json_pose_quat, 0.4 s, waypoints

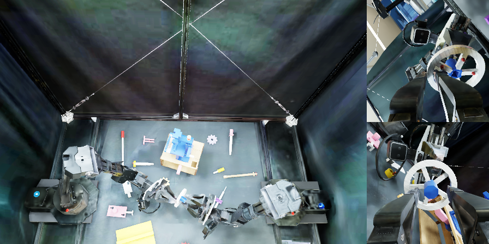R -14 -24 125, 32 94 8, 47 -23 85, 39. L -20 20 149, -52 -85 6, 54 -38 -75, 9. Camera -214 21 1231, 45 -3 -89, 0 -100 3
{"right": {"position": [-0.014, -0.024, 0.125], "rotation": [0.084, -0.287, -0.613, -0.731], "gripper": 0.039}, "left": {"position": [-0.020, 0.020, 0.149], "rotation": [0.064, 0.408, 0.551, -0.725], "gripper": 0.009}}

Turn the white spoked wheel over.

{"right": {"position": [-0.013, -0.019, 0.122], "rotation": [0.078, -0.284, -0.616, -0.730], "gripper": 0.040}, "left": {"gripper": 0.000}}
